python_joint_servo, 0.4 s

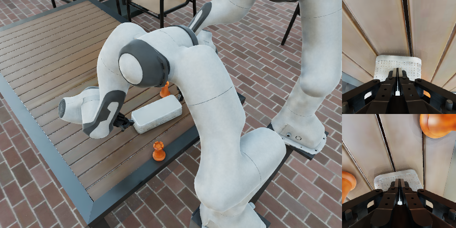R joints 9 27 8 -134 59 154 24, 465 -69 63, -3 44 -90, -95 28 17, 2. L joints -8 43 18 -109 -58 112 -70, 533 198 57, -18 -67 -72, 97 -26 0, 1. Camera -70 570 937, 44 -47 -77, -73 -68 0
right.servo_j([0.153, 0.466, 0.136, -2.334, 1.031, 2.686, 0.417])
right.gripper.move(0.002)
left.servo_j([-0.145, 0.751, 0.318, -1.903, -1.019, 1.953, -1.229])
left.gripper.move(0.001)

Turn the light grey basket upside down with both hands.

right.servo_j([0.145, 0.481, 0.147, -2.326, 1.049, 2.686, 0.395])
right.gripper.move(0.000)
left.servo_j([-0.136, 0.773, 0.311, -1.884, -1.021, 1.941, -1.223])
left.gripper.move(0.000)
